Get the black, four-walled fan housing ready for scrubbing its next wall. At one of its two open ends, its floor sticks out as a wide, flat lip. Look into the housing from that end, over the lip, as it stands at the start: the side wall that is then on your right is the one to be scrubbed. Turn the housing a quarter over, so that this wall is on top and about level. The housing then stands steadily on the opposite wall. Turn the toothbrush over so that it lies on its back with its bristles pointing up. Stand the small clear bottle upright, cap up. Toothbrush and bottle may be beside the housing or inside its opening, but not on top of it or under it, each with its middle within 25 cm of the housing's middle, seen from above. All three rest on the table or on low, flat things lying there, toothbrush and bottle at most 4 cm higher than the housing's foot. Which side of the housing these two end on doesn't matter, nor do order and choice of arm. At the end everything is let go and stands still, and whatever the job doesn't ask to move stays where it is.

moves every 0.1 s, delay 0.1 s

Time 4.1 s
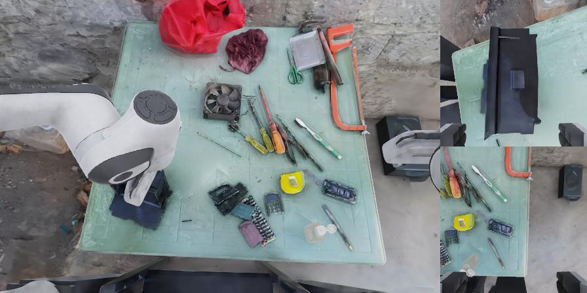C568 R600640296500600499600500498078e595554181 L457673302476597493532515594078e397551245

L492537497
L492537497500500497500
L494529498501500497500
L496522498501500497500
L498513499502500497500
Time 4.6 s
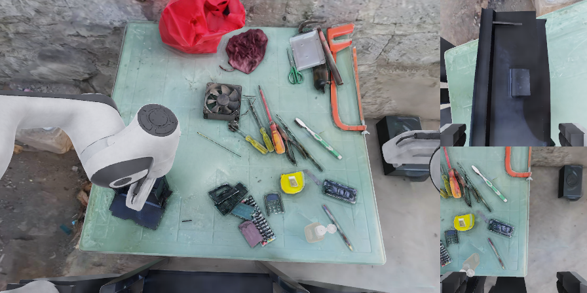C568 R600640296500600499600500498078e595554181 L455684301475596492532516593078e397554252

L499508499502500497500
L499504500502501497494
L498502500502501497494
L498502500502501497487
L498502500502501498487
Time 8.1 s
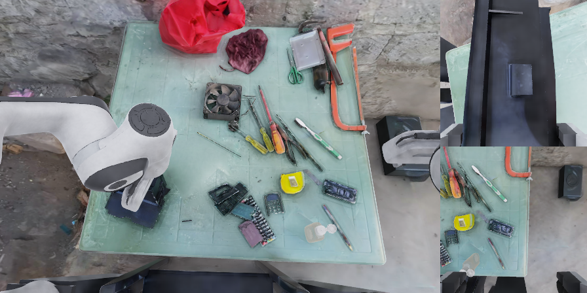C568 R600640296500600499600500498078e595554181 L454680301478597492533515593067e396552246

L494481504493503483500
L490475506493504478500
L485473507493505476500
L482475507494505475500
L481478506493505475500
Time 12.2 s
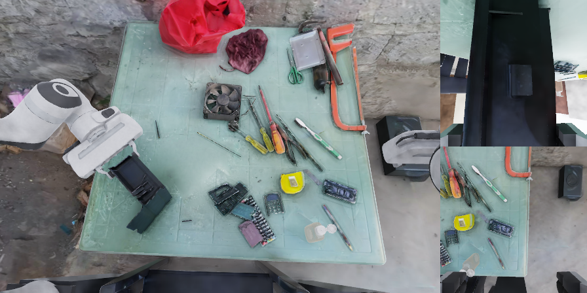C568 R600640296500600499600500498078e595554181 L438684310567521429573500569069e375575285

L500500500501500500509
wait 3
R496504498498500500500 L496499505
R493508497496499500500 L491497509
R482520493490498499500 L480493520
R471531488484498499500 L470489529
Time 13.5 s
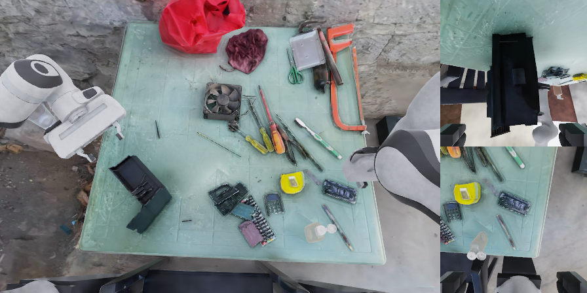C568 R583659287503594467600499505078e594549203 L424676322561536430578490562078e374569278

R443561485465497497500 L479454493536511508500
R447556488468497497500 L480457489537512508500
R452551490471498497500 L480459488537512508500
R463539494477499498500 L479461487537512508500
R472528497483500498500 L478462488537511508500
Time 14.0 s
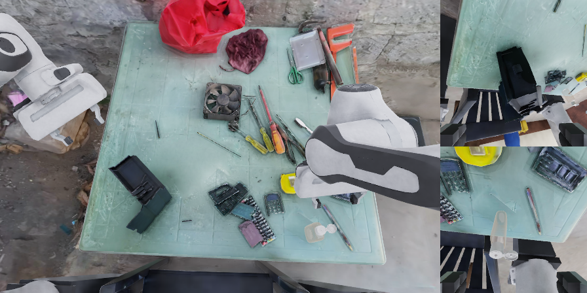C568 R566678281507577437599500511078e589550233 L417659324548567444587473542078e380555257

R482515499489501499500 L478463488537511509500
R489506500493501499500 L477463488536511509500
R492500500496501499500 L477463487536512509500
R494497499 L476463488536512509500
R494497499 L477467488534511509500
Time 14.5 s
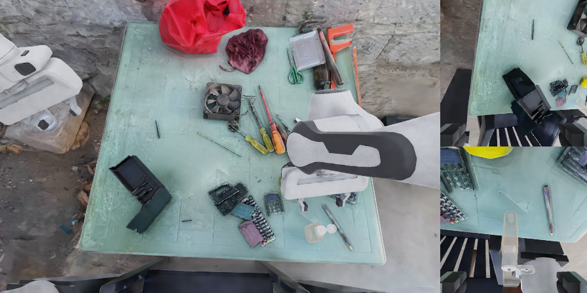C568 R563682282507572431599500511078e587553245 L410643325537589472593466515078e386548231

R495498498 L478470488531510508500
R495499498 L482479488524507507500
R497500498 L485487489518505505500
R498501499 L490497490512503503500
L493503492507502502500
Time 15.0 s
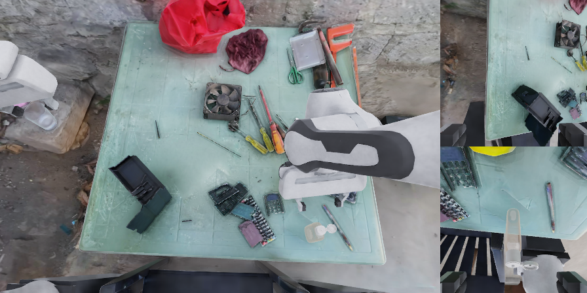C568 R561681281507571430599500510078e587553245 L405633324530595495595470498078e390548213

L495506494504501501500
L496507495503500501500
L496506496503500501500
L496506496503500501500
L497504496
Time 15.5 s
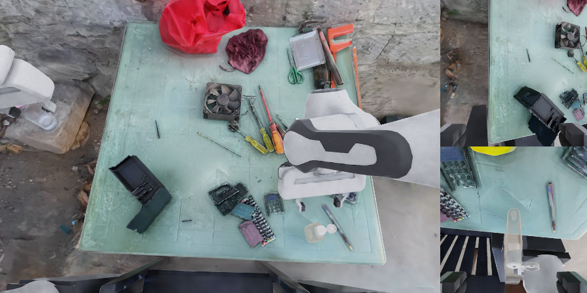C568 R561682281507571430599500510078e587554245 L404634324529596497596471496078e391549210

L498502496
L499500497
hold
hold
hold
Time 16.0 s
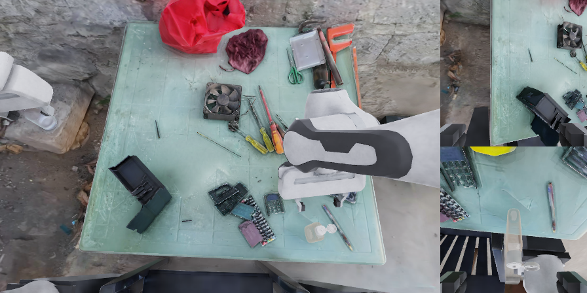C568 R561682281507571430599500510078e587554245 L403634322528596499596472495078e391549208

L502500502
L502500502
L502500502
L501500502
hold
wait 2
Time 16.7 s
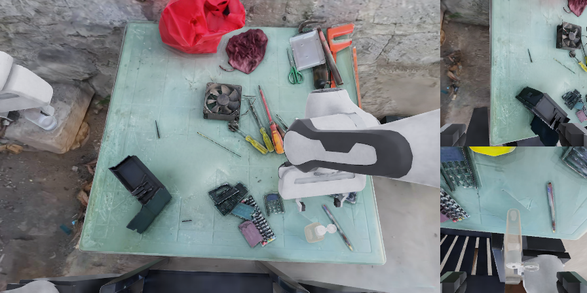C568 R561682281507571430599500510078e586554246 L404634322529596499596471496078e391549208

R501506497500500500495
R502512493500500500495
R504527484500500500494
R505541475500500500494
R505545469501500500495
R504542467500499501496
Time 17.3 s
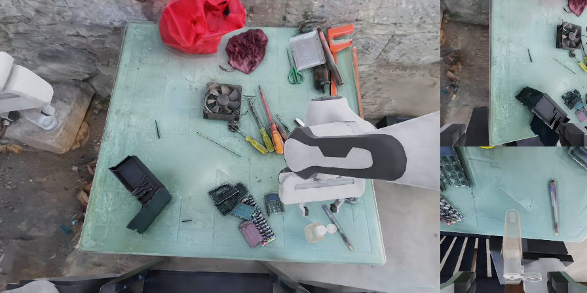C568 R563689277507570429600499509063e586555248 L404634322529596499596471496078e391549209

R502532473
R501522480
R499514488502498502506
R498509492502498502500
R498506495502498502495
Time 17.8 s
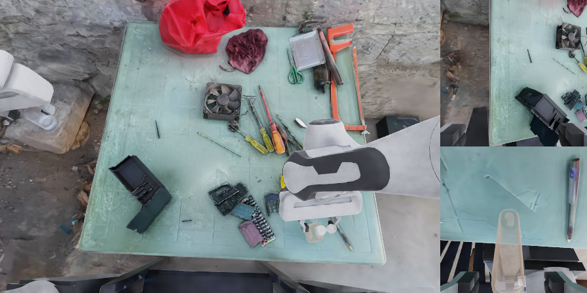C568 R564697270507569428600498509057e585557252 L404634323529596499596471496078e391549209

R497505495502498502495
R497504496502498502494
R497504496502498502494
R498504496502498502494
R498504496502498502494
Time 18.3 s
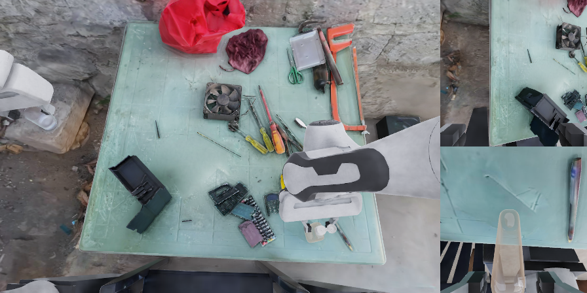C568 R564697270507570429600499509039e585557252 L404634323529596499596471496078e391549209

R498503496501498502494
R499502497501499501494
R499501499501499501494
R500500500500500500494
R500499500500500500494
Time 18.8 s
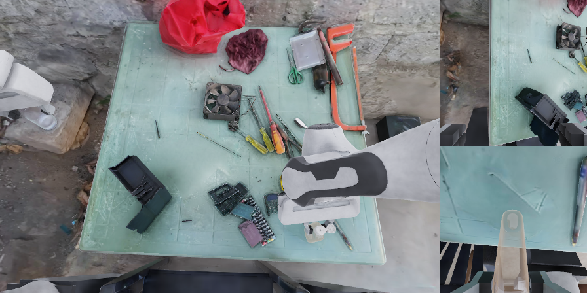C568 R563698269507571430599500510027e584557252 L404634323529596499596471496078e391549209

R500499500500500500495
R500499500500500500495
R500494500500500500507
R500489500
R500477500
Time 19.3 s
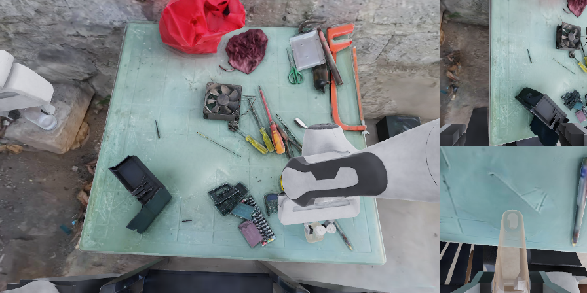C568 R563698269507571430599500510027e585557251 L404634323529596499596471496078e391549209

R501465500
R501463499
R502465499
R502475498
R503485497
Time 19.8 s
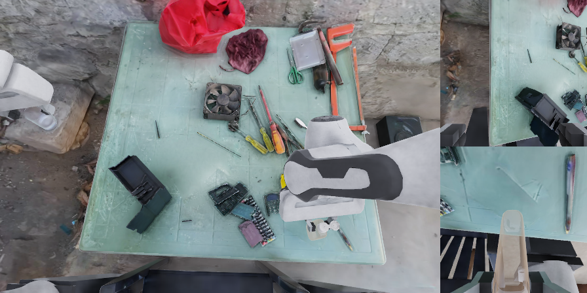C568 R562689270507571430599500510027e586554245 L404634323529596499596471496078e391549209

R503491496
R503495496
R502495497
R502495498
R501495499
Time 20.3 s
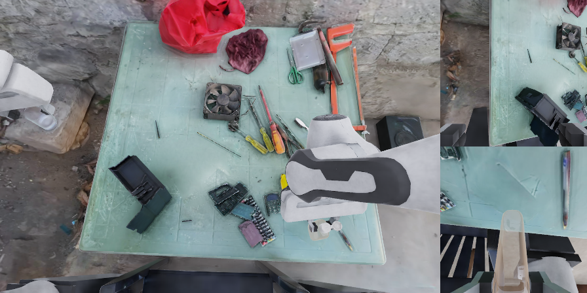C568 R563688269507571430599500510027e586552242 L404634323529596499596471496078e391549209

R501496500
R501497500
hold
hold
hold
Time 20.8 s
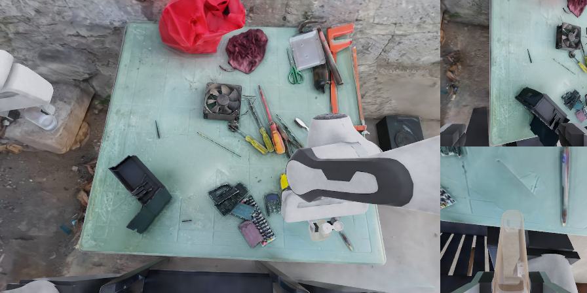C568 R563687269508571430599500511027e586552241 L404634323529596499596471496078e391549209

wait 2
R496500497500502500500
R491498494
R476494484500505500500
R464491475501508499500
R448487466501511498500
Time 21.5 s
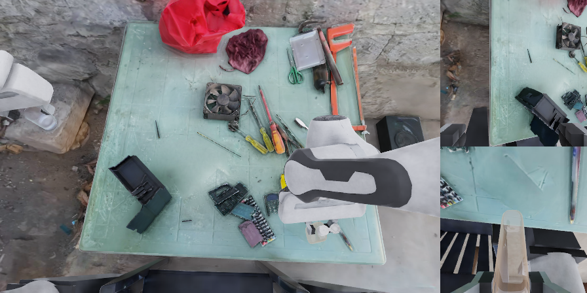C568 R557686266503570428600502506027e586552239 L404634323529596499596471496078e391549209

R438484460502512498500
R429485463502513498500
R425488470503514497500
R422495486503515497500
R419500499502515498500
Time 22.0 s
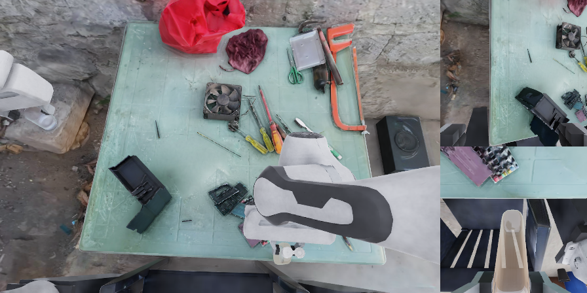C568 R531680254491570429599502489027e582551234 L404634323529596498596471496078e391549209

R417507518501516498500
R416514531500516498500
R419522542498516498500
R421528549497516499500
R433536545496514499500
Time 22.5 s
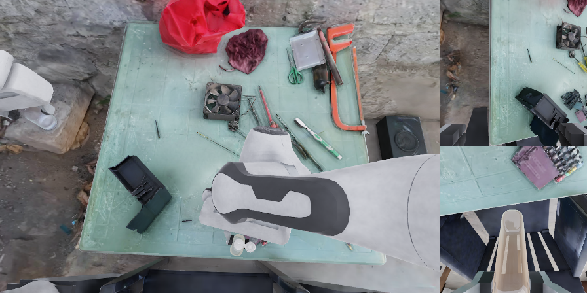C568 R505680263478572434596502471027e576555242 L404634323529596498596471496078e391549209

R443543539497512499500
R461547525497508498500
R475548514498505498500
R485542507498503498500
R490535505
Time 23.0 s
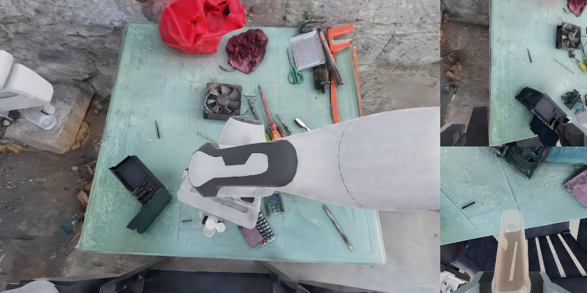C568 R493692272472570434592502462027e569564257 L404634323529596498596471496078e391549209

R492525505
R492519505
R493514505
R494512505
R494512504
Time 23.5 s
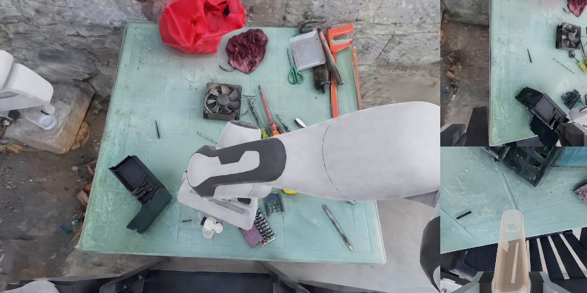C568 R492695272471569434592501461027e567568261 L404634323529596499596471496078e391549209

R495512504
R495511503
R497508502
R498505502
R500502501
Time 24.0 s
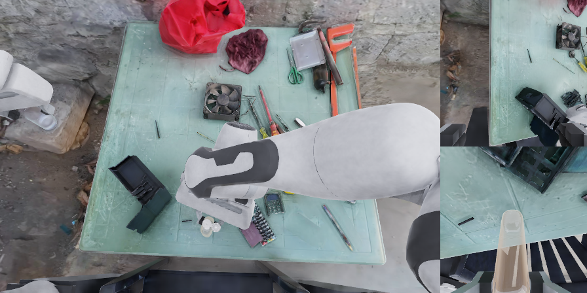C568 R491698273472570435592500461027e565569261 L404634323529596499596471496078e391549209

R501499501
hold
hold
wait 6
R501499500501500500532
R501499500501500500532
